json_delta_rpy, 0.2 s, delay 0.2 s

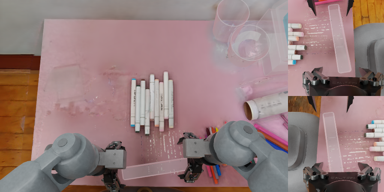R 236 -100 46, 0 34 -94, 100 0 0, 90. L 209 55 44, -1 -34 -94, -100 1 1, 92. Camera 117 0 1097, 28 0 -96, 1 -100 0

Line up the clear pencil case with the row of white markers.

{"right": {"position": {"x": -0.4, "y": 0.2, "z": 0.5}, "grip": 0.90}, "left": {"position": {"x": 1.3, "y": 0.6, "z": 0.3}, "rotation": {"roll": 0.1, "pitch": -0.1, "yaw": 0.0}}}
